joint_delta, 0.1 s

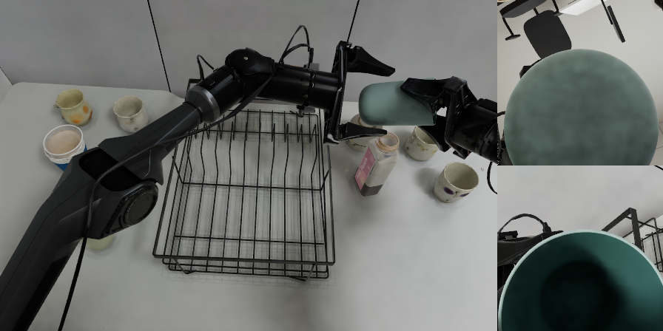R joints -19 88 -50 93 53 -55, 409 -257 263, 75 59 -31, 1 -48 -88, 70. L joints -34 149 -140 -84 58 -64, 420 -208 250, -4 -99 -14, 90 -10 43, 94. Camera 2 -28 686, 55 4 -84, 7 -100 0

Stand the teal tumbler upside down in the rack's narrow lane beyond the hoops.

R500500500500500500487 L499507497498492494460
